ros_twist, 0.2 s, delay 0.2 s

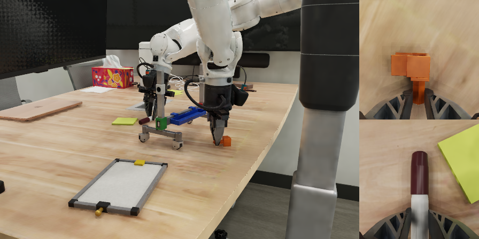R 529 -13 18, 5 34 -94, 99 -13 1, 16. L 246 144 19, -1 -1 -100, -53 84 -1, 10. Camera 28 880 294, 39 -88 -27, -91 -40 0

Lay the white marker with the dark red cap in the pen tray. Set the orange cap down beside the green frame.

right_twist: {linear: {x: -0.004, y: 0.008, z: 0.075}, angular: {x: 0.00, y: 0.00, z: 0.00}}
right_gripper: {position: 0.000}
left_twist: {linear: {x: -0.001, y: 0.000, z: 0.051}, angular: {x: 0.00, y: 0.00, z: 0.00}}
left_gripper: {position: 0.000}
